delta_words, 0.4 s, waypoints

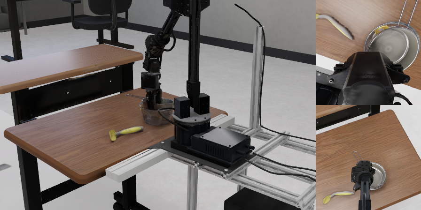R -12 449 1202, 0 100 -4, 37 4 93, 31. Camera 524, 0 35 94, 100 0 0

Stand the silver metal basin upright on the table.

R left 2 down 2 tipaway 0 open 1
